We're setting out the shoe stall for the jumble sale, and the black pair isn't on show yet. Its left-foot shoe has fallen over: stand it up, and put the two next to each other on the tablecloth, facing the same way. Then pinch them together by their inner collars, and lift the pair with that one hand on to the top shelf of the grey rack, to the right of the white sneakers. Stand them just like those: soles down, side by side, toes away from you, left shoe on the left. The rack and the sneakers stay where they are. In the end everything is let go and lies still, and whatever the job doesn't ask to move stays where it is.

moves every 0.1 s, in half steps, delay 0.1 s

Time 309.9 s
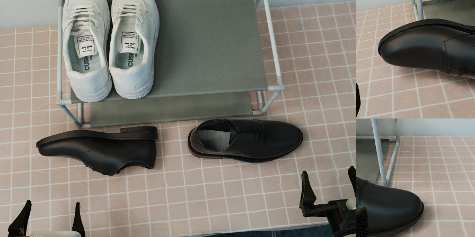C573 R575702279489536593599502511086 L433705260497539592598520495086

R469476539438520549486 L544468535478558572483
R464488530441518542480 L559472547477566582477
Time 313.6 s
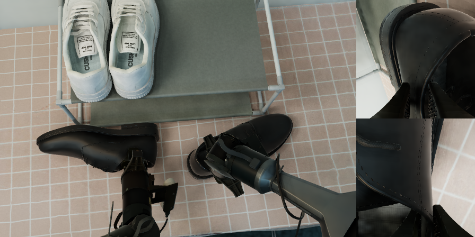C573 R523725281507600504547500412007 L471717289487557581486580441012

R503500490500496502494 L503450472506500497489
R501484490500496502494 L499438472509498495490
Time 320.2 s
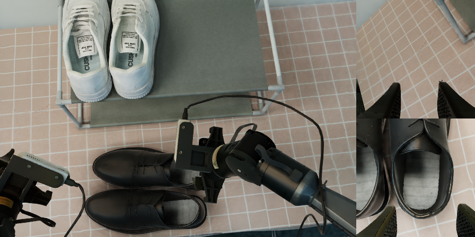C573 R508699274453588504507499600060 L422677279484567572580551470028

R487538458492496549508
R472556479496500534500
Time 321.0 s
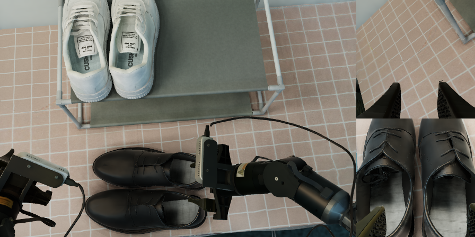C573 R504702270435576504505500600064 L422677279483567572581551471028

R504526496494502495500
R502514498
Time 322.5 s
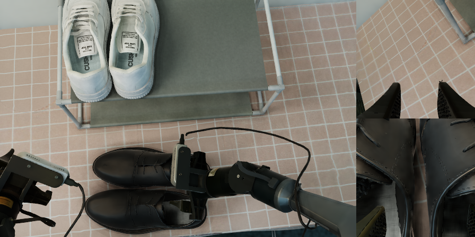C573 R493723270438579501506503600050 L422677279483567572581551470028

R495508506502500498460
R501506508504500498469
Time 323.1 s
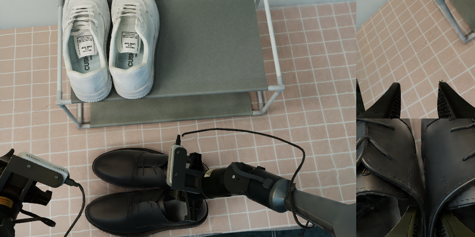C573 R492723270438578502507504600014 L422677279483567572581551470028

R494412517510502515490
R502402516510506517490
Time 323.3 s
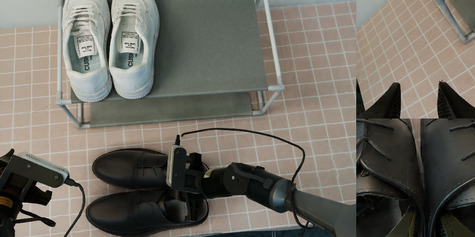C573 R493721270439580503505500600013 L422677279483567572581551470028

R496408516506508519490
R487418511502508520490
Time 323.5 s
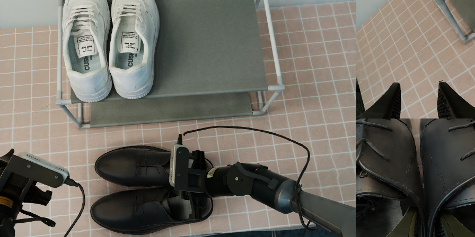C573 R494719271439579505506498600013 L422677279483567572581551470028

R481428506500506518490
R479432506502506518490
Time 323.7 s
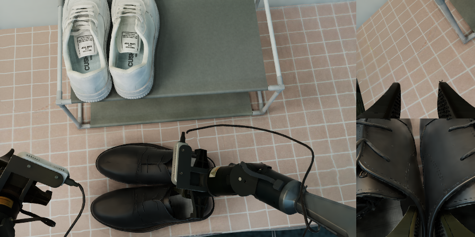C573 R495719271439579504506499600013 L422677279483567572581551470028

R479432506502506518490
R479432508502506518490
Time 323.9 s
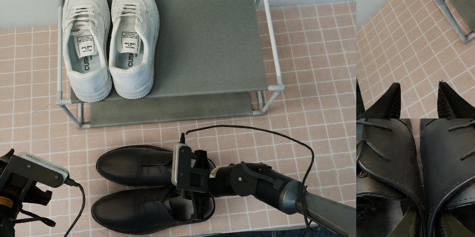C573 R495718271439579504506500600013 L422677279483567572581551470028

R479440508502506516490
R483456508503504512490
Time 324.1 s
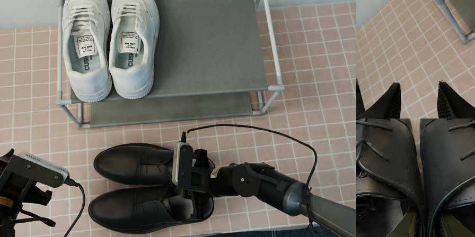C573 R494714271436577505507500600013 L422677279483567572581551470028

R489474507501502508490
R496490504
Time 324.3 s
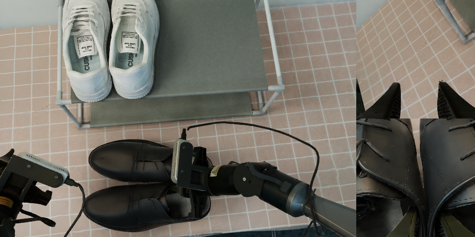C573 R492711272434575506508499600013 L422677279483567572581551470028

hold
hold
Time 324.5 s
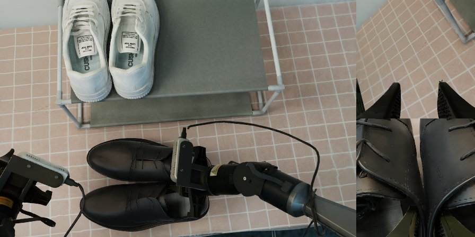C573 R492710271433574506509500600013 L422677279483567572581551470028

hold
hold
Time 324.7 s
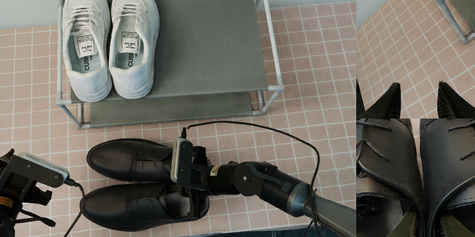C573 R492710272433574506508500600013 L422677279483567572581551470028

hold
hold
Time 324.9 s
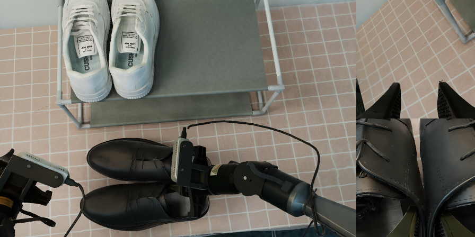C573 R492710272433574506508499600013 L422677279483567572581551470028

hold
R527470493500508502490
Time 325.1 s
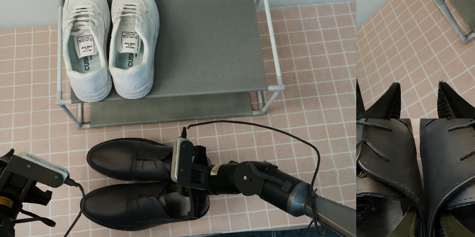C573 R492710272433574506508499600013 L422677279483567572581551470028

R555440490500516504490
R586408484499528508490
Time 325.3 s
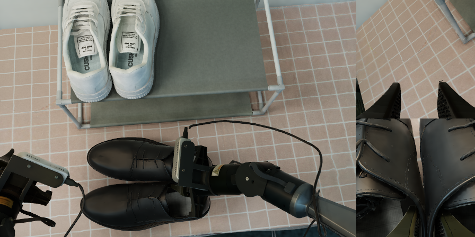C573 R495706271432573508511499599013 L422677279483567572581551470028

R605396480499534510490
R615392481499540510490
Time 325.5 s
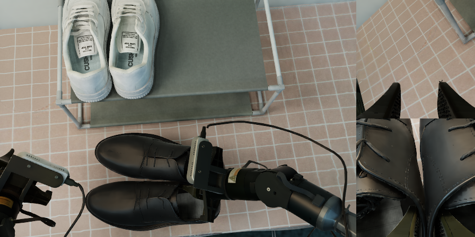C573 R503695269430570514518499598013 L422677279483567572581551470028

R616390485501544510490
R616390507503554508490
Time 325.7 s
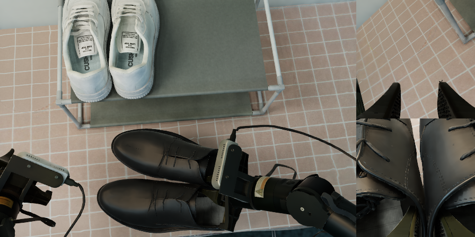C573 R513686266431569520528500596013 L422677279483567572581551470028

R615386529505562509490
R602390576507574507490
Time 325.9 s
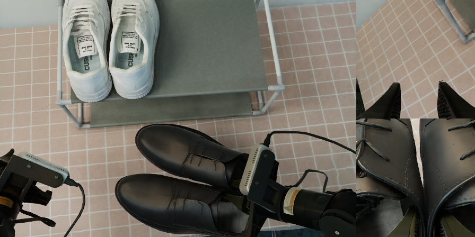C573 R524679265435570529542501591013 L422677279483567572581551470028

R592394613511584505490
R563412650512588503490
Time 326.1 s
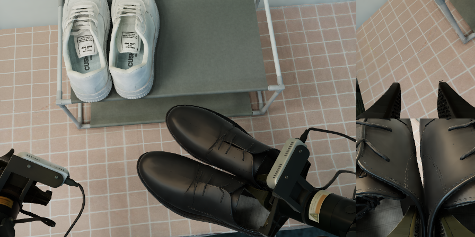C573 R532671271444571543560500580013 L422677279483567572581551470028

R543428674512586501490
R507448688510578501490
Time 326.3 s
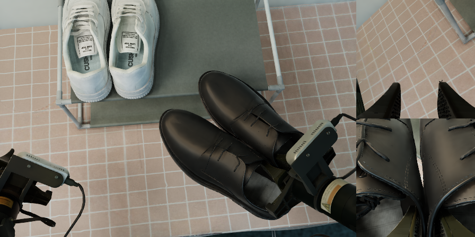C573 R538665286461572558582499557013 L422677279483567572581551470028

R480460689510568501490
R457470686512560503490
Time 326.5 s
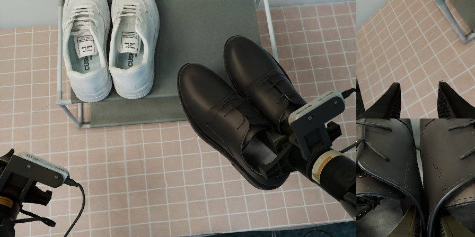C573 R537664297472573562590498544013 L422677279483567572581551470028

R443476683516554504490
R434484674518548504490
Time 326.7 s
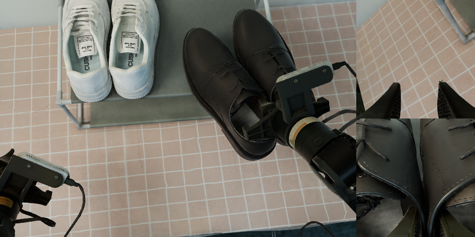C573 R532664314485574566597498524013 L422677279483567572581551470028

R429490665520544504490
R430502635516534504490
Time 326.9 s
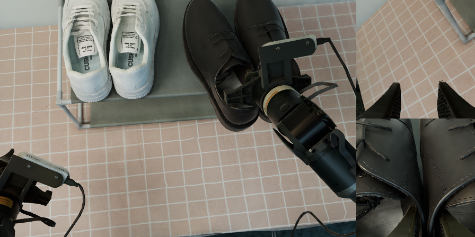C573 R528665324492573567599499514013 L422677279483567572581551470028

R433510607514524504490
R456502567514512502490
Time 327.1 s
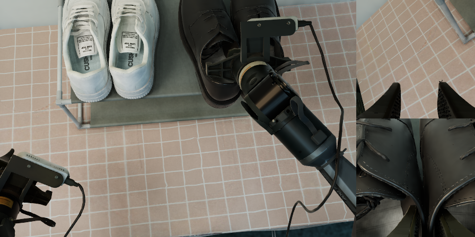C573 R522668332497574568600501504013 L422677279483567572581551470028

R480490538514504500490
R495478524516500498490
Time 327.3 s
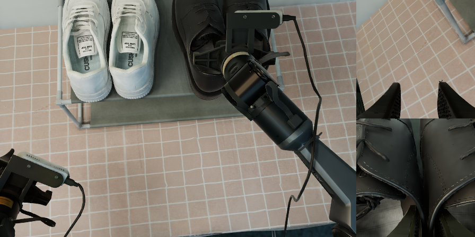C573 R520671335498575567600501502013 L422677279483567572581551470028

R500468520519498496490
R498468520519496496490
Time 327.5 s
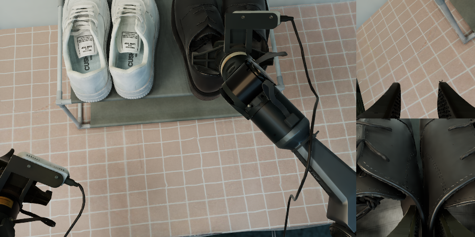C573 R520671335498575566600501502013 L422677279483567572581551470028

R500468520519496496490
R498472518516498498490
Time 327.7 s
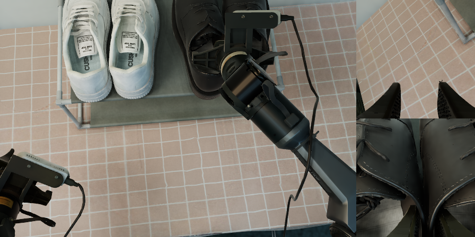C573 R520670335499573568600500502013 L422677279483567572581551470028

R496476514512498499490
R497484508508498499490
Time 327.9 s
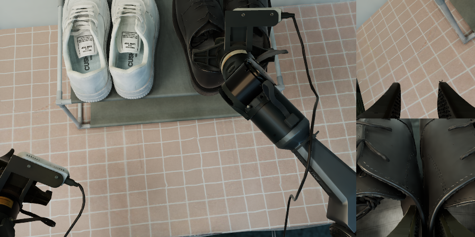C573 R520668337499571571600499502013 L422677279483567572581551470028

R498492504
hold
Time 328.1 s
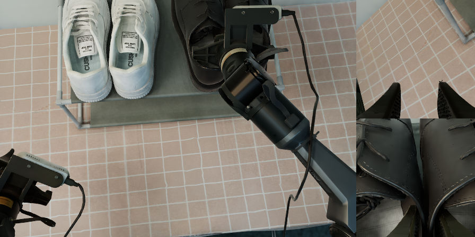C573 R520667337498569572600499503013 L422677279483567572581551470028

hold
hold
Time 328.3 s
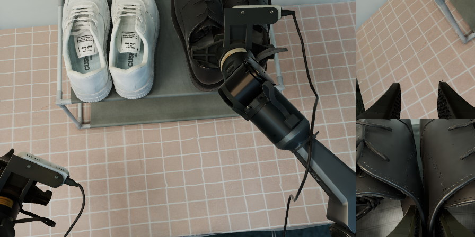C573 R520667337498569572600499503013 L422677279483567572581551470028

R498510504490500501490
R495518507481502504490
R491532509475502503490
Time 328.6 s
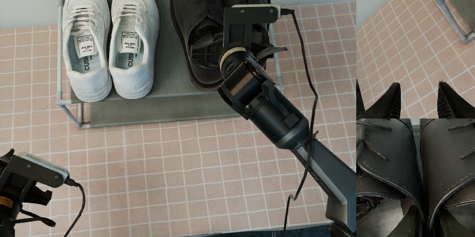C573 R518666338497571571600501503013 L422677279483567572581551470028

R493550507472502503490
R497566506476502499490
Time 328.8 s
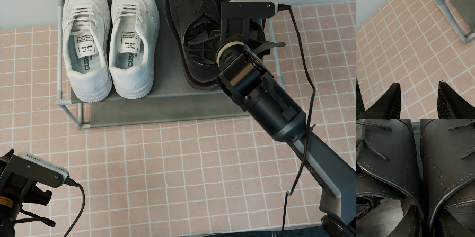C573 R517668339496574567600503503013 L422677279483567572581551470028

R500574504482502496490
R502566500485502494490
